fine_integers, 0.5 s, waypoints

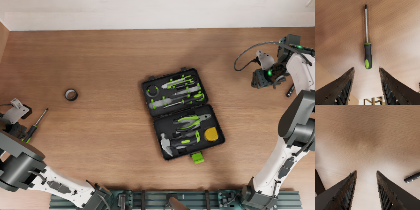R 439 -351 67, 12 9 -99, 21 -97 -7, 44. L 239 591 81, 4 6 -100, -48 -87 -7, 54. Camera 38 45 886, 35 2 -93, 0 -100 -2
43913,-35128,6745,-30374,-3213,-1993,4395,23886,59130,8146,-29749,7653,-431,5422

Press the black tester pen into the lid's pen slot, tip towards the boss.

43826,-50677,8863,-30329,9238,-3024,4375,23884,59127,8147,-29748,7653,-430,5461
